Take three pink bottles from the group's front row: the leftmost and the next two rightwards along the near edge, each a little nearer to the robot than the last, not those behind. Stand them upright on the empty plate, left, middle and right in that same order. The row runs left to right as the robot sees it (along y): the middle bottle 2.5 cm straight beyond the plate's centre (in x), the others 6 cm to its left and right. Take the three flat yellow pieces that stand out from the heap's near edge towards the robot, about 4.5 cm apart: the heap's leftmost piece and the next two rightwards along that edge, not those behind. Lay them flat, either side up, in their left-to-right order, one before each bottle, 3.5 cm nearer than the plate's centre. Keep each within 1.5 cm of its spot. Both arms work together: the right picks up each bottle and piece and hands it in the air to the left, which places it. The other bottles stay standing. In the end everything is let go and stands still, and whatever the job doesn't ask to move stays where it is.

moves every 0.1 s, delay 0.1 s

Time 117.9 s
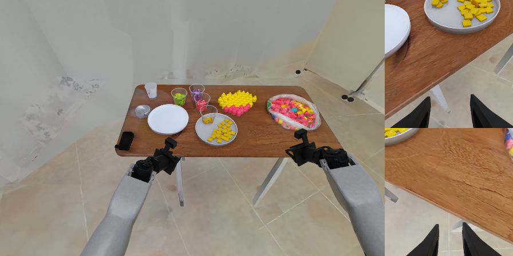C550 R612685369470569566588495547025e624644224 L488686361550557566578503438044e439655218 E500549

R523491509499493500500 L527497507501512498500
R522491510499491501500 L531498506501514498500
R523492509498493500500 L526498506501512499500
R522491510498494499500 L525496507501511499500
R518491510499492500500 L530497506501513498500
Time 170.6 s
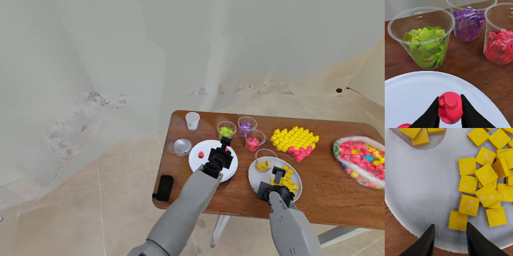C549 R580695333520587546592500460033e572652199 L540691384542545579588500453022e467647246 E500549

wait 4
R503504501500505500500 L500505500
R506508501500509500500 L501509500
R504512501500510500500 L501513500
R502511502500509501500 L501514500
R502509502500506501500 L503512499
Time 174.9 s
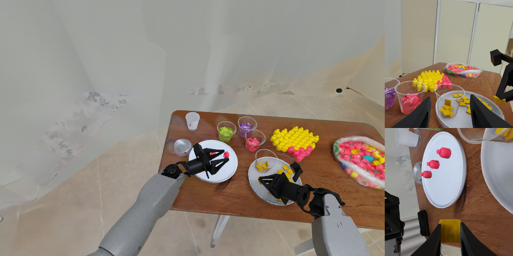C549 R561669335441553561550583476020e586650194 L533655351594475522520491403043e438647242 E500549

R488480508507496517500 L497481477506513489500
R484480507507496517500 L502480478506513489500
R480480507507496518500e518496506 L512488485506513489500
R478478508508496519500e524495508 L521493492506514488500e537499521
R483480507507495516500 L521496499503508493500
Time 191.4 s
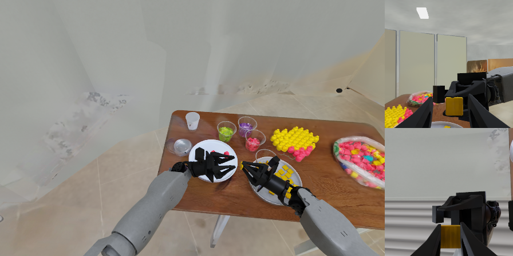C549 R544653342418489556486599500020e624638210 L539648342589454494494501400038e444645250 E500549

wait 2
L506502499500500500496
L511503497
L513503496
L512503497
L508503499
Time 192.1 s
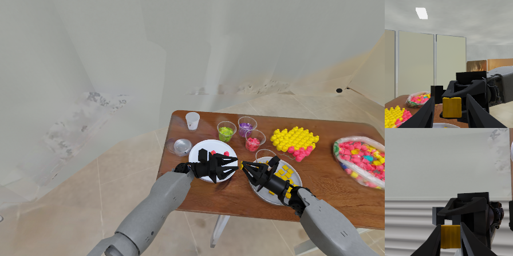C549 R544652342418489556486599500020e624638210 L542649341588454493493502400035e446645250 E500549

L507504499
L506502499
L507502499
L508502498
L506502499
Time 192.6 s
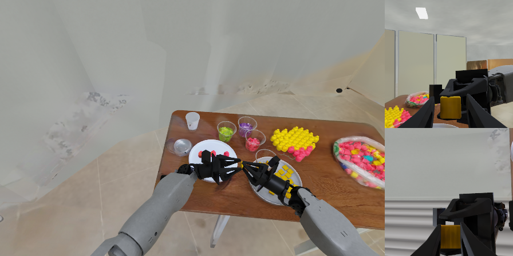C549 R544652342418489556486599500020e624638210 L545650340589454493493501400035e447645250 E500549

L503501499
L501501500500500500482
L500501501500500500482
L501501500500500500491
L501500500
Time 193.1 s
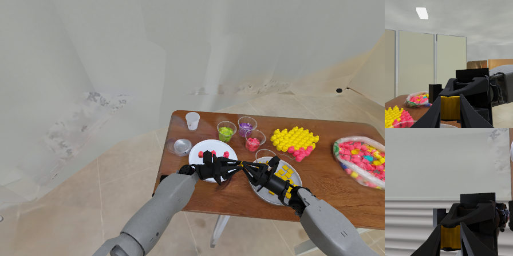C549 R544652342418489556486599500020e624638210 L546650340588454494494501400020e448645250 E500549

hold
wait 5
R500499500500499500514
R500500500500499500514
R500500500499500500510
hold
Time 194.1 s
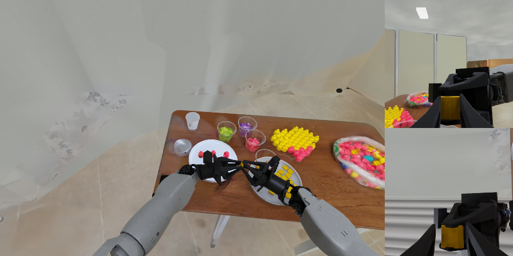C549 R544652342418488555486599500033e624638210 L546650340588454494494501400020e448645250 E500549

hold
hold
hold
R503501500499500495500 L497499500
R507502499498501492500 L494499501
R516501499497502487500 L488499501498498504500
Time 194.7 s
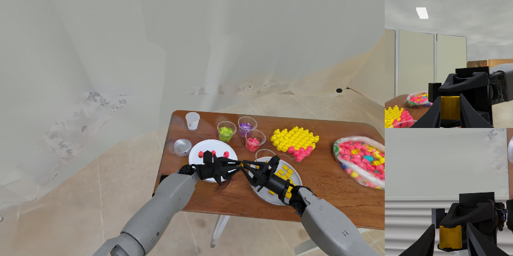C549 R545652342417494556492600499033e627636210 L546650340588454493493502400020e446645250 E500549

R522504498496503483500 L483500502497496509500
R527506496496503481500 L477505505496494514500
R529508495496503481500 L474511508495493517500
R529512494495503480500 L478515511495493517500
R528514493495502480500 L483516513495493517500
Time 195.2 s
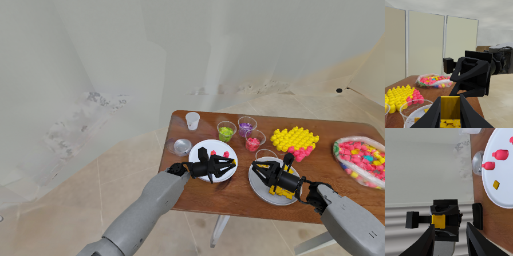C549 R558657342424525560524597491033e638628208 L537653344596474506504494400020e435644247 E500549

R528513493495502481500 L488518516495492517500
R529514493495503481500e515485494 L492517515495493517500
R528515493495503481500e512487494 L493517516495493517500
R526516492495503482500 L493515517495493517500
R524516492495502482500 L492516518495493517500
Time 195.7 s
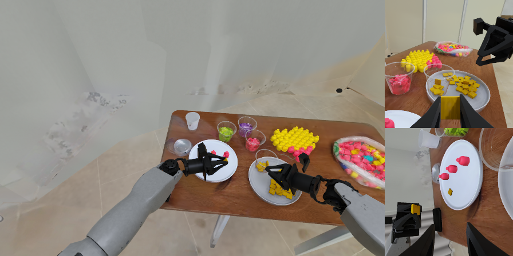C549 R573664339440553560554582481033e646620207 L533663352598505521521487403020e426641248 E500549

R527515493495502481500 L492517518496493517500
R528514493495502480500 L493516518496493517500
R527514493496502481500 L493515518495493517500e502497508
R526515493496502481500 L493516518495493517500e504498508
R527515493495503481500 L495517516495492517500
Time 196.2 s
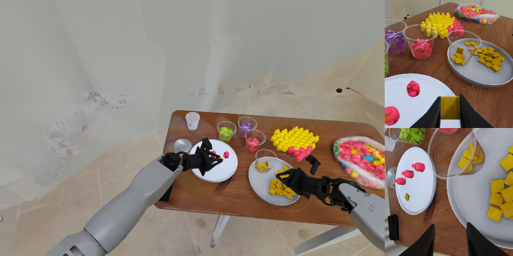C549 R589674336468577556580554472033e652614208 L528674362586540532540486409020e425639252 E500549

R525514494495503481500e502498504 L498516515496493516500
R526511497496503482500e500500505 L499516514496493516500
R524513497496502482500 L499519511495493516500
R523517495495502482500 L499521509495493517500
R519521496495503482500 L499523506495493517500
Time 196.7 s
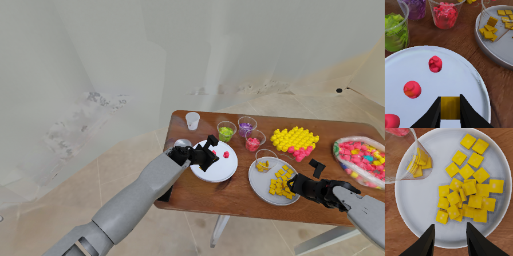C549 R600681333495586551591525466033e652613210 L527683367569563536553491416020e429638256 E500549

R517522499496503483500 L500521504496493515500
R507515501498502490500 L502513502497496509500
R500513502498501492500 L501512501497495510500
R500514501498501491500 L498514502496494514500
R501510503499501494500 L500509502497496510500
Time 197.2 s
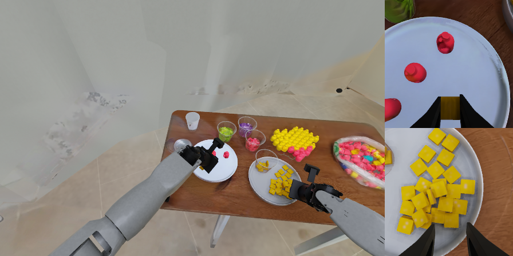C549 R606689332518586547592501462033e649617213 L525693368546580537563499423020e435638260 E500549

R497510501 L506503500499499503500
R499510501 L501503501
R501511500 L497506501e495496504
R500508501 L497506500e494496505
R499505500 L496502501
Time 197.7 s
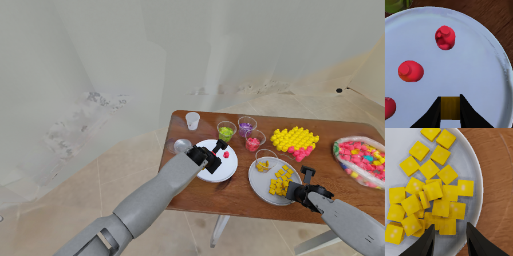C549 R606693332519587546592500462033e646620214 L528695366545582536563499422020e438638261 E500549

R499506500 L496500503
R499508500 L496500503
R499509500 L496500503
R499506499 L497500502
L497500502e495496504
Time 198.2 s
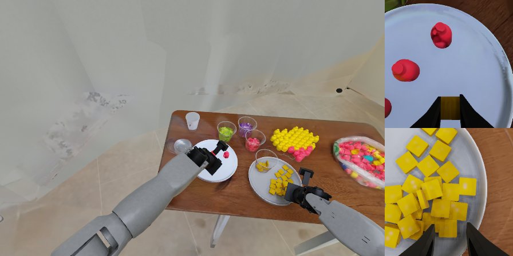C549 R606696332519587546592500462033e646621214 L527695367545581537563500423020e437638262 E500549

Le496497504
L498498502
hold
L502501498
L502501498
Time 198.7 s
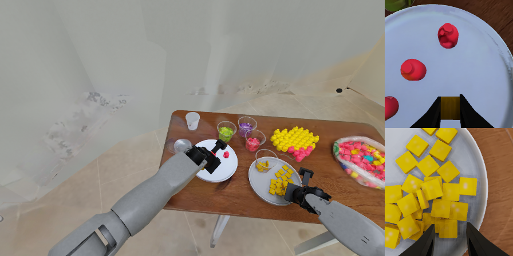C549 R606696332519587546592500462033e645621215 L527694368545581537564500423020e436637263 E500549

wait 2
R499503502500500500473 L500504499500500500507
R499507504500500500473 L499507500
R499508504500500500486 L499509500
R499506504 L499511499
R500506500500499500505 L500511500
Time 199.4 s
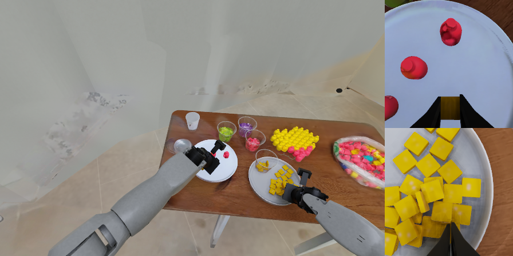C549 R606699333519587546592500462003e644622215 L525697368544581538564500423020e436637263 E500549

R501507497 L501511499
R500505493 L503509498e499497504
R499502491 L503506498e497496505
R497501489
R496502487e498502491 L497500502
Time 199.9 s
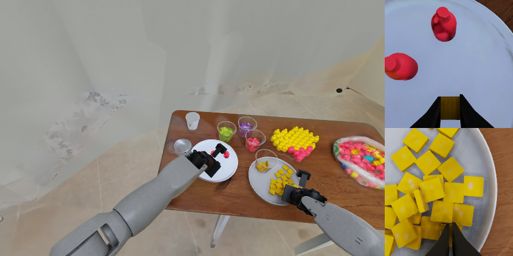C549 R605700332519586547593501462003e644623214 L527701367545581537564500423020e436637263 E500549

R496502488e497502491 L497500502500500500520
R496503488 L497501501500500500520
R495502494 L497501501500499500513
R494501496 L498500501
R492501497 L498498499e493495505
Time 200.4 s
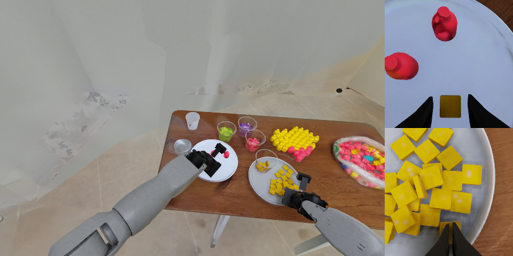C549 R604700329520586547593500462003e643623212 L527701368545581537564500423038e434636264 E500549

R490501496 L499494498e491494506
R488501496 L496486499501503496500
R487501495 L495482497502504492500
R486501496e489510497 L494477495504506487500
R484501497e487512497 L492474494505507484500
